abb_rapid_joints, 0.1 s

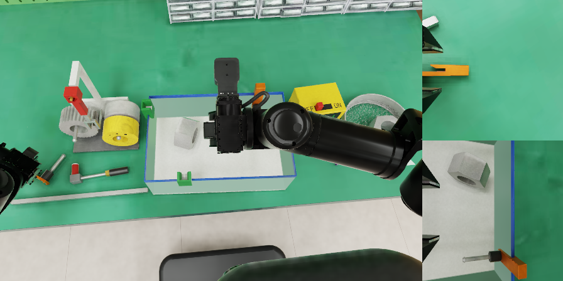R joints -59 -24 76 -99 -129 16 -88, 474 -6 201, 40 -3 -92, -7 -100 0, 58. L joints -50 66 -83 -78 135 -1 54, 477 546 68, 27 42 -86, 84 -54 0, 43. Camera 151 58 862, 41 -4 -91, -10 -99 0
T_ROB_R: MoveAbsJ [-58.6,-23.9,75.7,-99.0,-128.8,16.2,-87.7], vmax, fine, tool0;
T_ROB_R: g_MoveTo 57.6;
T_ROB_L: MoveAbsJ [-49.6,65.8,-82.6,-77.8,134.6,-0.8,53.7], vmax, fine, tool0;
T_ROB_L: g_MoveTo 42.7;

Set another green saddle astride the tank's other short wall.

T_ROB_R: MoveAbsJ [-59.5,-21.5,78.8,-101.3,-130.7,11.5,-90.0], vmax, fine, tool0;
T_ROB_R: g_MoveTo 58.1;
T_ROB_L: g_MoveTo 43.6;
